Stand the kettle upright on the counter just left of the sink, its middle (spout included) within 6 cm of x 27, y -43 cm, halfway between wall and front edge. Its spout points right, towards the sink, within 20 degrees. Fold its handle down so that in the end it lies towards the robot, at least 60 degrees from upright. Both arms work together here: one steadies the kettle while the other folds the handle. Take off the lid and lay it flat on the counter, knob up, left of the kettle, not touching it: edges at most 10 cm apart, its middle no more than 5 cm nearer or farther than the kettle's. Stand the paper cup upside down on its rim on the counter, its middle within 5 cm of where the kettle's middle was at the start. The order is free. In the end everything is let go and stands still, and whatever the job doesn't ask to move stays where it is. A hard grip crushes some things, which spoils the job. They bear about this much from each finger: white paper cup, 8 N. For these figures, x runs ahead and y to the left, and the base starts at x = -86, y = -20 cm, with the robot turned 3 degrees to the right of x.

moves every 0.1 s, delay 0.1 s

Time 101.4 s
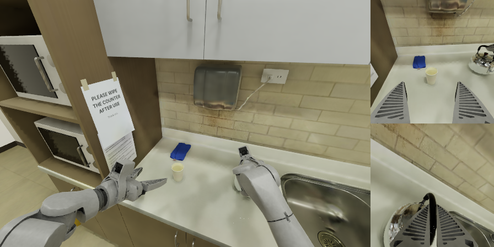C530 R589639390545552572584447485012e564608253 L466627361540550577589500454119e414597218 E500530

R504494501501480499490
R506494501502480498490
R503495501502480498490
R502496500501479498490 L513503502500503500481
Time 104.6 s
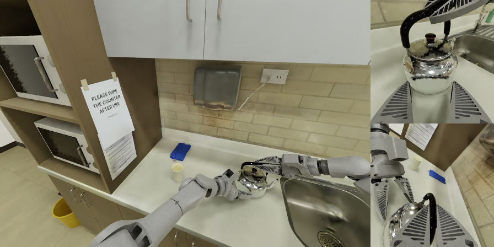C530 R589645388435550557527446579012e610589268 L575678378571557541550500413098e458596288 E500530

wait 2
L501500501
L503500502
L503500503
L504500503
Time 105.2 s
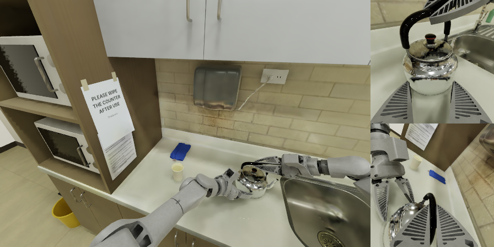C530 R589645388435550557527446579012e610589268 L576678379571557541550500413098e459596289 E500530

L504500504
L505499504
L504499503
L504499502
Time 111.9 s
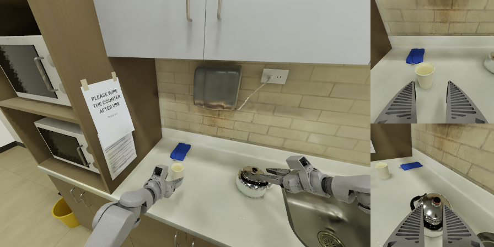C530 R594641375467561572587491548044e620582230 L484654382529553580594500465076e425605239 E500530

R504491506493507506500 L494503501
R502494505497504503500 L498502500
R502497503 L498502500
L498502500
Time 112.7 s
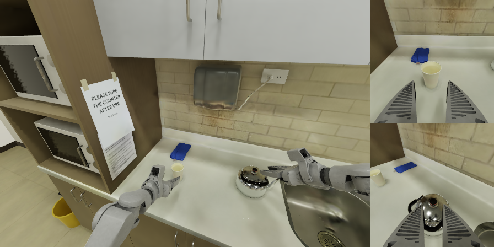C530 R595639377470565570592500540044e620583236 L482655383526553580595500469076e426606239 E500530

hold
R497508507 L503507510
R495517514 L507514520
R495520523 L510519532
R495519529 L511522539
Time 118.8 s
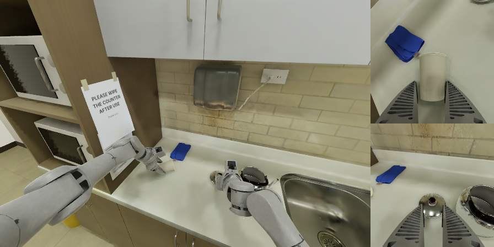C530 R548655382508565576599500489045e565610240 L463676419528585544534533412068e424566306 E500530

R499473447 L502501500
R501478457
R501483466
R501492481e491496483
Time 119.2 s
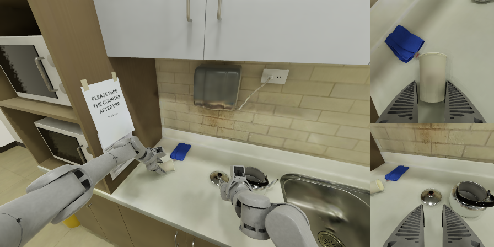C530 R548644365508565576599500490045e561609227 L463677419528585544534533412068e425566307 E500530

R501498492e492498491
R502501498
R503500499
R503500499
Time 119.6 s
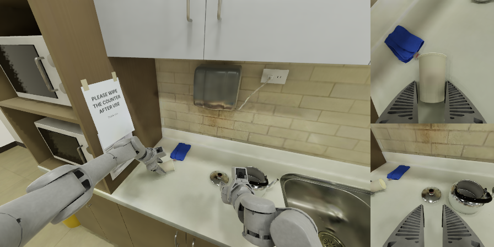C530 R547643362507565575599501490045e559608223 L463677419528585544534534412068e425566307 E500530

R503500499
R502500500
hold
hold
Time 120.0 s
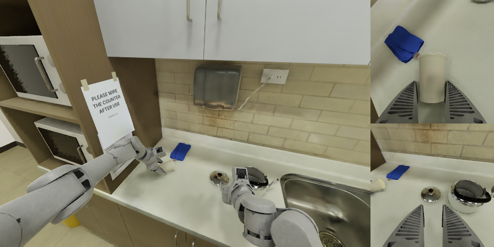C530 R548643362508565575599500490045e559608223 L464677419528585544534534412068e425566307 E500530

hold
L500500500500500500488
L500500500500500500488
L500501500500500501495
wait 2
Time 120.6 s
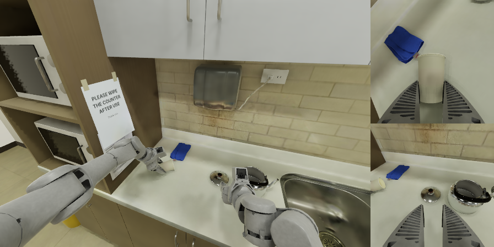C530 R548643362508565575599500489045e559608223 L464677419528585544533534412057e425566307 E500530

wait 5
L499500500500500500505
L499500500500500500505
hold
hold
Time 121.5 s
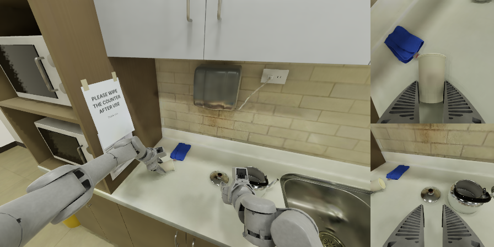C530 R548643362508565575599500489045e559608223 L464677419528585544533534412061e425566307 E500530

hold
hold
L500500500500500500495
L500500500500500500495
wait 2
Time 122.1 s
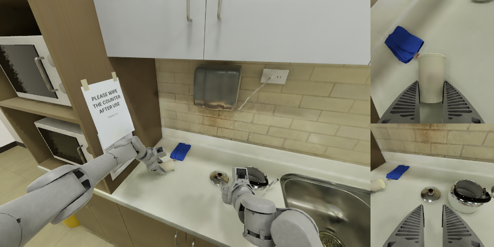C530 R548643362508565575599500489045e559608223 L464676419528585544533534412057e425566307 E500530

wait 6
L499494499
L498488497
L497480496501502502500
L496476495502503504500
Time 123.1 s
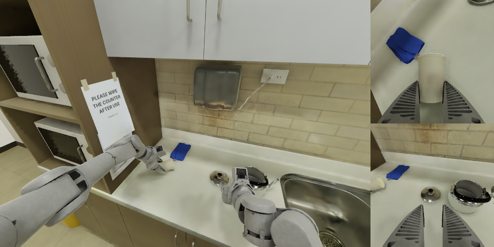C530 R548643362508565575599500489045e559608223 L463673418528585544533535412057e422566305 E500530

L496477496504505507500
L497480495506507510500
L501484496508511514500
L502487497509513516500
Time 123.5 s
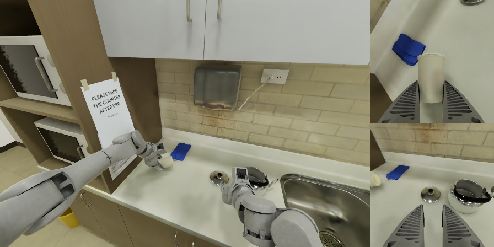C530 R548643362508565575599500489045e559608223 L463664417522585548520544412057e415566302 E500530

L503487499510514517500
L503485500510514518500
L504483501510514517500
L504483501510514517500
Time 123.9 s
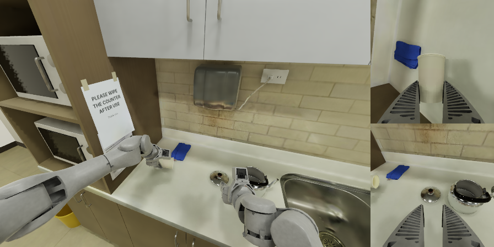C530 R548643362508565575599500489045e559608223 L464660416511582556490557418057e412565300 E500530

L503484501511514517500
L504484501511514517500
L504486502510513517500
L504488503510513517500
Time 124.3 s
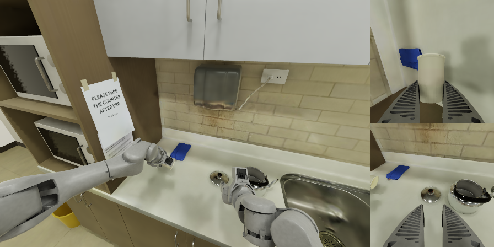C530 R548643362508565575599500489045e559608223 L465655416503575566460561432057e411563300 E500530

L504491506510514517500
L504494507510514518500
L505495508510514518500
L505497508510514517500
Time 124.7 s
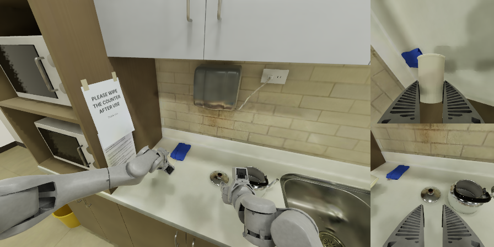C530 R548643362508565575599500489045e559608223 L467652417499565576433556451057e412563301 E500530

L505497508510514517500
L505498508510514518500
L505498508510514518500
L505498508510514518500
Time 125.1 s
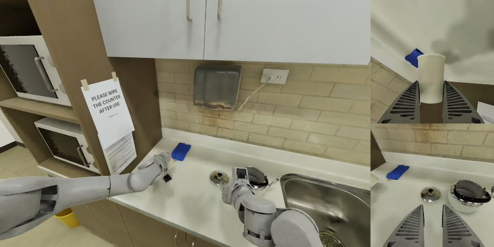C530 R548643361508565575599500489045e559608223 L469652419500553585413542474057e414564302 E500530

L504498508510514518500
L504499508510514517500
L504499509510514517500
L503499508510514518500
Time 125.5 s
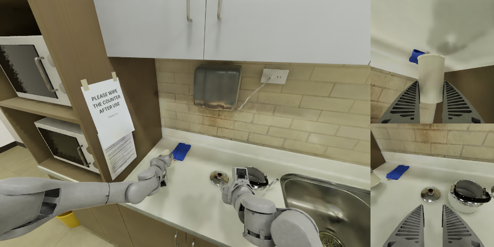C530 R548643361508565575599500489045e559608223 L471651422507540591402521498057e416565303 E500530

L502499507508511515500
L501499506506508512500
L501499504503504506500
L500500503
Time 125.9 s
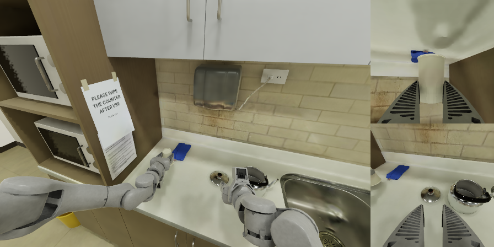C530 R548643361508565575599500489045e559608223 L472651424513533594401501513057e417566303 E500530

L500500502
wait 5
B502500494
B502500488
B502500483
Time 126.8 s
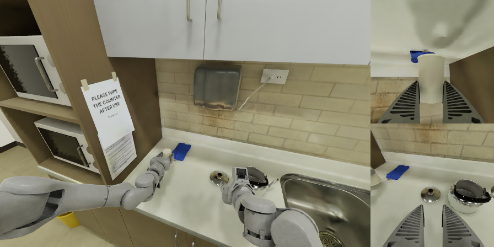C530 R548643361508565575599500489045e559608223 L473651424513532594401500514057e418566304 E500530

B502500481
B502500480
B502500479
B502500479
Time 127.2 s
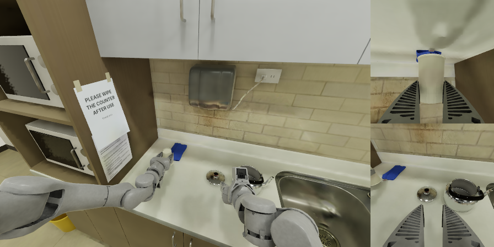C530 R549643361508565575599500489045e559608223 L473651424514532594401500514057e418566304 E500530

B502500479
B502500479
B502500480
B502500480
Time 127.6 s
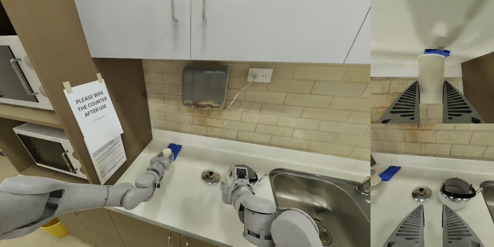C529 R545643363508565575599500489045e555608224 L469651425513532594401500514057e414565305 E500530

B502500480
B502500479
B502500479
B502500479
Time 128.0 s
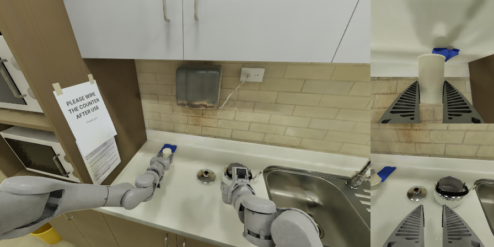C529 R545643363508565575599500489045e555608224 L469651425513532594401500514057e414565305 E500530

B502500480
B502501480
B502501480
B502501479
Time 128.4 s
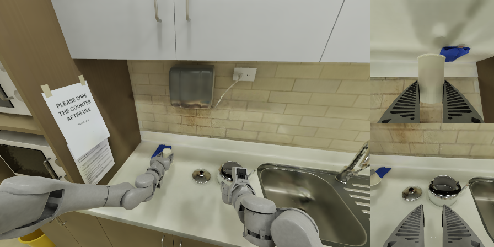C529 R545643363508565575599500489045e555608224 L469651425513532594401500514057e414565305 E500530

B502501479
B502501479
B502501479
B502501480
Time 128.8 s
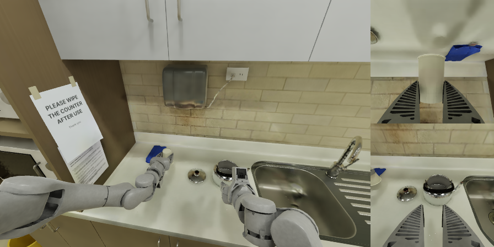C529 R545643363508565575599500489045e555608224 L469651425513532594401500514057e414565305 E500530

B502501480
B502501480
B502501479
B502501479
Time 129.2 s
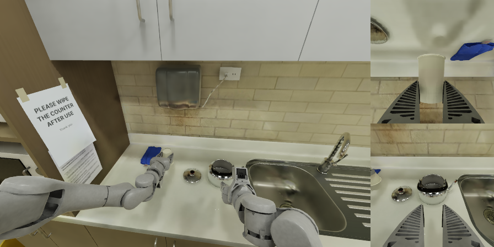C529 R545643363508565575599500489045e555608224 L469651425513532594401500514057e414565305 E500530

B502501479
B502501485
B502501491
hold
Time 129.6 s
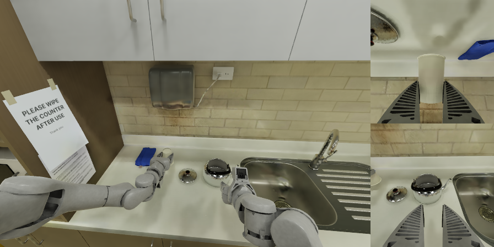C530 R547646360508565575599500489045e557611222 L472654423514532594401500515057e416569303 E500530

hold
hold
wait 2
L501505506
L502511511
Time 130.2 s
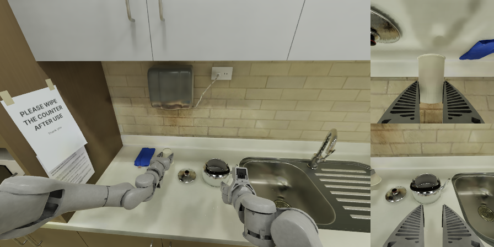C530 R547646360508565575599500489045e557611222 L471654424514532594401500514057e417569303 E500530

L503519516501500500500
L505524519
L505523516
L505520512501500500500
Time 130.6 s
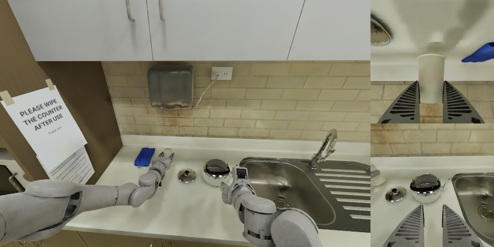C530 R547646360508565575599500489045e557611222 L472661431514532594401500514057e426574304 E500530

L503516506
L503513502
L502509500
L502506500
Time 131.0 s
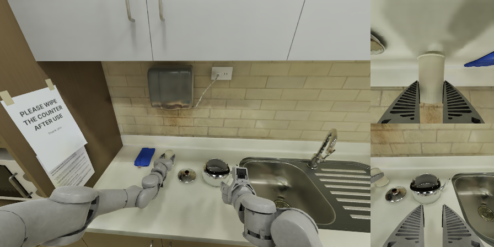C530 R547646360508565575599500489045e557611222 L473666434514531594401500514057e436579304 E500530

L501504499
hold
hold
hold
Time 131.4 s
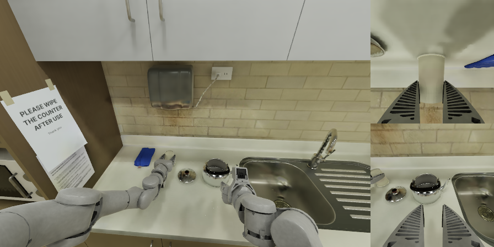C530 R547646360508565575599500489045e557611222 L473667434514531594401500514057e438580304 E500530

hold
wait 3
L500502500
L500502500500500500527
L500502500500500500527
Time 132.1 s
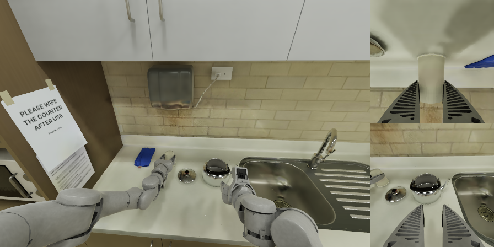C530 R547646360508565575599500489045e557611222 L473668434514531594401500514062e439580303 E500530

L500500500500500500516
hold
hold
hold
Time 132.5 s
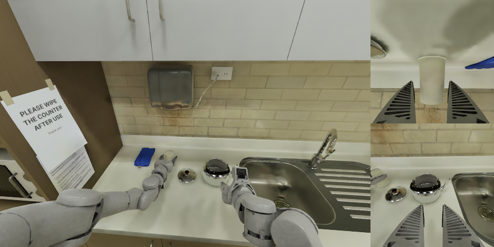C530 R547646360508565575599500489045e557611222 L473668433514531594401500515082e438580303 E500530

hold
L498496494
L498493488
L498487479
L496482474
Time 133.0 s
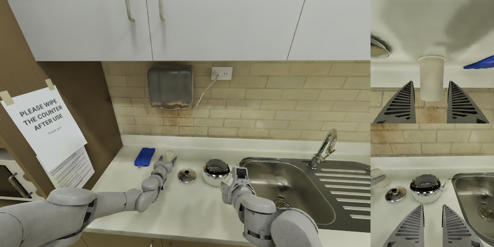C530 R547646360508565575599500489045e557611222 L473667430513531594401500514082e432578303 E500530

L494475468
L493469465
L493462461
L492458459
